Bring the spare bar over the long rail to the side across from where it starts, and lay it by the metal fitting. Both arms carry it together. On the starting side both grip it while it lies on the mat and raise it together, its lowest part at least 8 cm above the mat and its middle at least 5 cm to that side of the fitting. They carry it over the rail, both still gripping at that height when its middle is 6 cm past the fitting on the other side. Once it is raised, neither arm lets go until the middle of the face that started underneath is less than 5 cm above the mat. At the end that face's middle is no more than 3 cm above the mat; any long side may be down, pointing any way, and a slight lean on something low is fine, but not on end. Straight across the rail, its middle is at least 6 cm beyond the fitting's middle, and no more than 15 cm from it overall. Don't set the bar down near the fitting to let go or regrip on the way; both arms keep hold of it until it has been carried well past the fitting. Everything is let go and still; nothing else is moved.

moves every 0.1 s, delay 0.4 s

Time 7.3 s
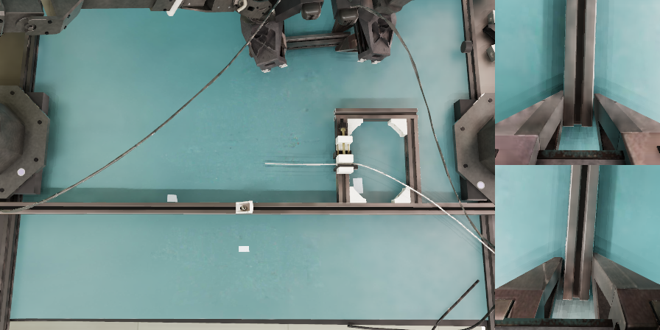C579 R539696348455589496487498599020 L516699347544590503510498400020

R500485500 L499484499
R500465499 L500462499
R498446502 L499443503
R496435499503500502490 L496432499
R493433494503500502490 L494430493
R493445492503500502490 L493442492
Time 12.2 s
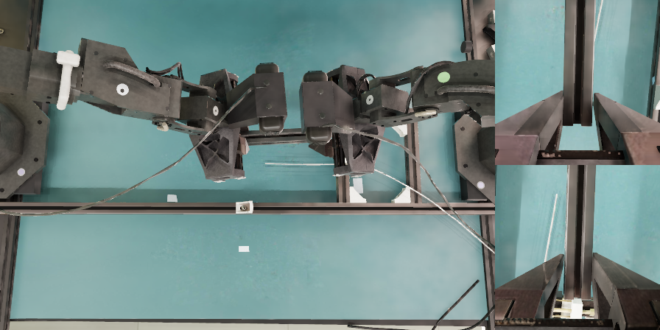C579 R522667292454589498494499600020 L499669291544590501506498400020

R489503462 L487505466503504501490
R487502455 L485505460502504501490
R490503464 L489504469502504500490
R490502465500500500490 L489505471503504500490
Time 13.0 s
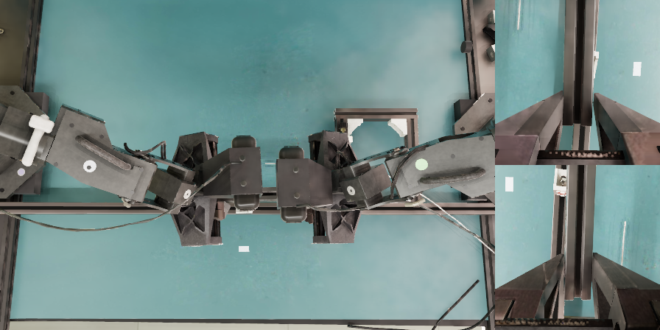C579 R515667269455589499497500600020 L492669269544590500504498400020

R490507463 L489510468503504500490
R489509455500500500490 L489512461503504500490
R493508466 L493513473503504500490
R497519476 L497524482503504500490
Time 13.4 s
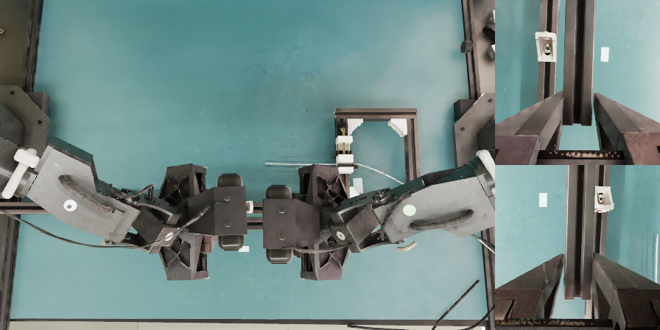C579 R511667257454589500499500600020 L488669258544590499503498400020

R499532482 L499538489503503500490
R498542483 L499548488503503500490
R499530489 L500537495504503500490
R501532495 L501539501504503500490
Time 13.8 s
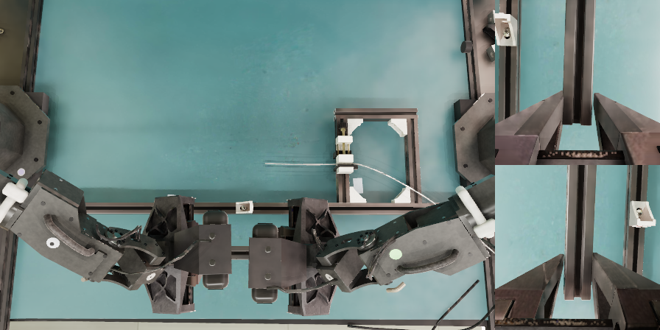C579 R508670247454589500500500600020 L484671248544590498501497400020

R501536498 L501544504504503500490
R501534498 L501540505504503500490
R501531498 L501538506504503501490
R501529498 L500538506504503501490
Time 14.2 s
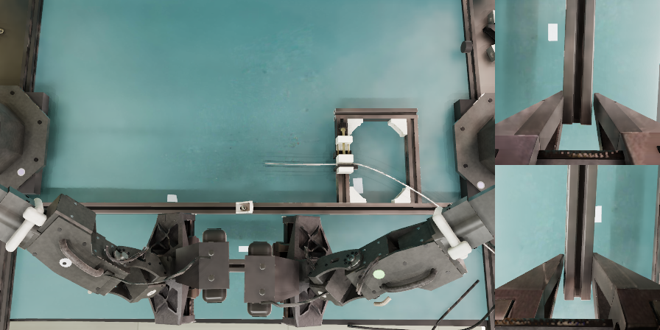C579 R507681242455589499500501600020 L484682244545589498501497400020

R501525499 L500534506504503501490
R500518499 L500527507504503501490
R500509499 L499520507504503501490
R500505499 L500515507504503501490
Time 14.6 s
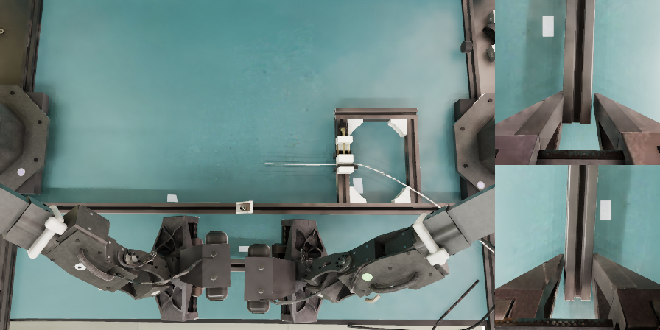C579 R507691242455589500500500600020 L484691243545589498501497400020

R500505499 L499514508504502501490
R500504499 L500513507504502501490
R501504499 L500513508504502501490
R501505500 L500513507504502501490
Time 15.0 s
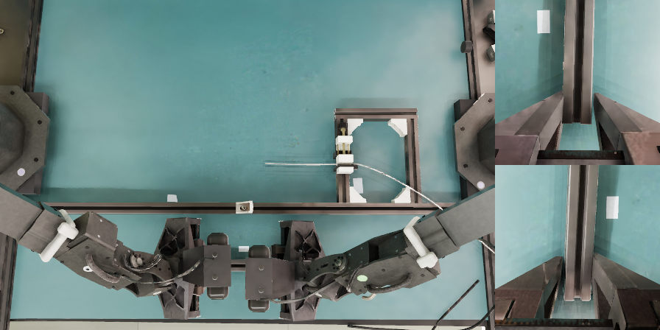C579 R507695242455589500500500600020 L484696243546589498501497400020

R500503500500500500540 L500511508504502502540
R500501499500500500540 L500509509504502502540
R501494499500500500539 L498504506504503502538
R501488499500500500520 L493500501503504502518
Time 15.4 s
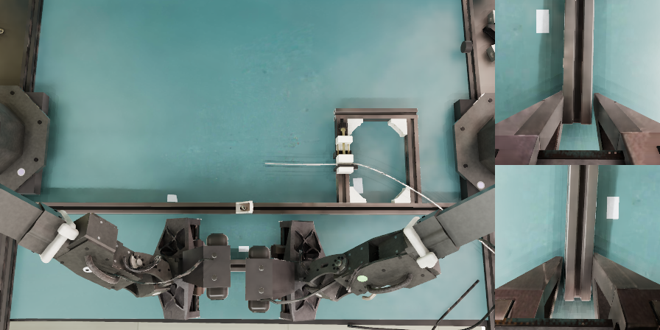C579 R507695242455589500499500600020 L484696243546589498501497400020

R502472498499500501507 L491484497503504502506
R502455497 L489470497503503501500
R514445496498500503500 L477463496503503501500
R526443496 L465461496502504501500
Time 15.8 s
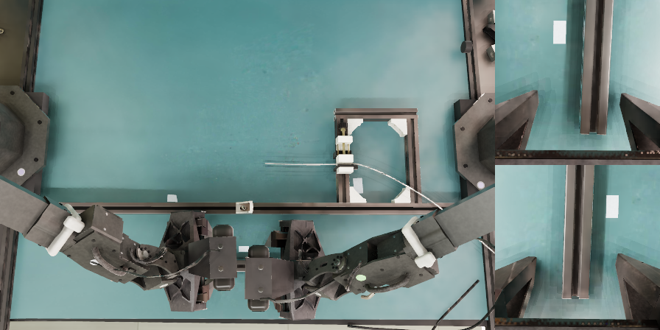C579 R507696243456590501499499600064 L486695246546589499502498400064

R531456495 L462473495503505502500
R530472495 L463488497504505503500
R521486496 L475503499504504503500
R512494498 L484510500505504503500
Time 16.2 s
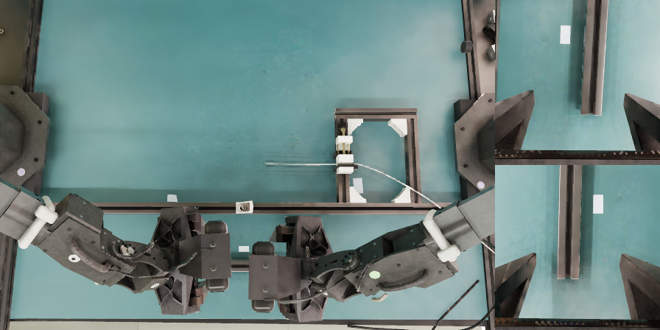C579 R509684244455589501501500600068 L484682246547588499503497400067

R507498498 L489514500505504503500
R505499499 L490514500505504503500
R505498499 L490514498504504503500
R505498498 L490513498504504503500
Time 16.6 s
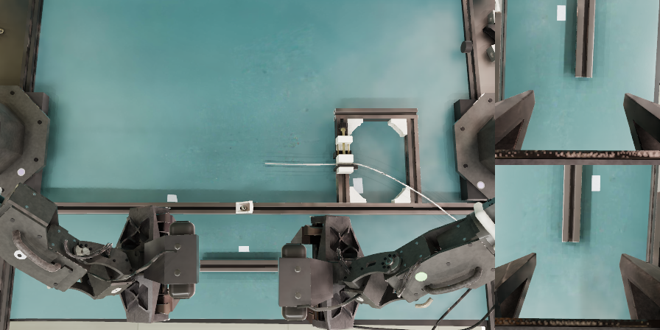C579 R517674243454589500500500600068 L476673245547588498502497400067

R504499498 L493512499504503502500
R503499498 L495510500503502502500
L497508501
L499504501
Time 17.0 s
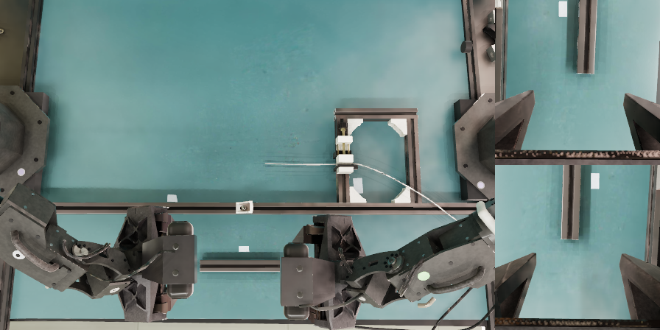C579 R518674243454589500500500600068 L474674245546589498501498400067

L500502501
hold
hold
hold
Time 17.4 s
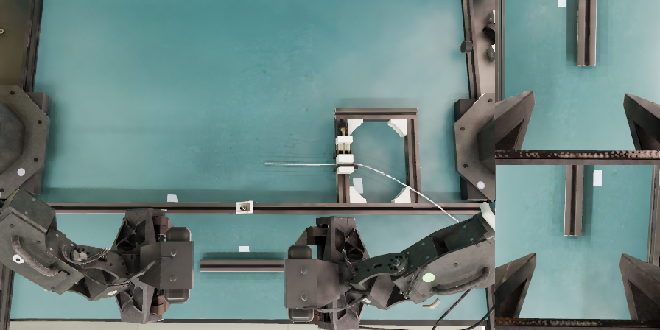C579 R518674242454589500499500600068 L473676245545589500500500400067

hold
hold
hold
hold
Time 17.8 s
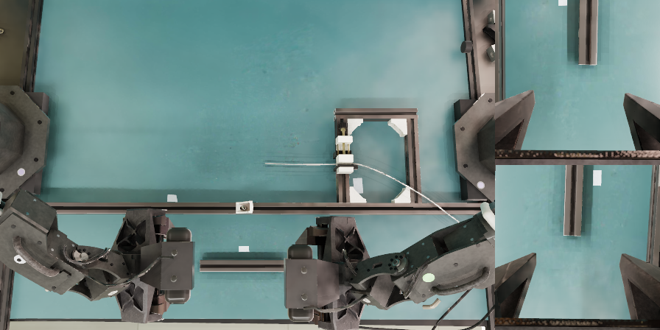C579 R518674242454589500499500600068 L473676245545590500499500400067

hold
hold
hold
hold
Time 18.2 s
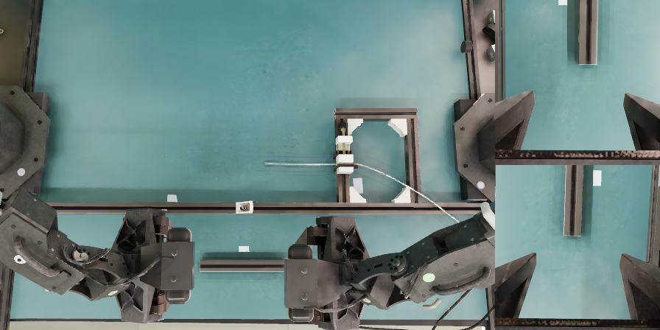C579 R518674242454589500499500600068 L473676245544590500499500400067

hold
hold
hold
hold
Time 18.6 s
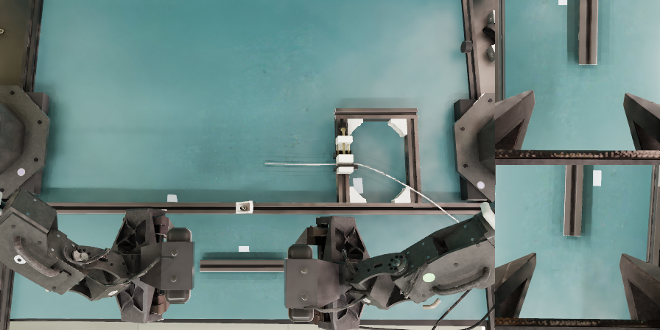C579 R518674242454589500499500600068 L473676245544590500499500400067

done
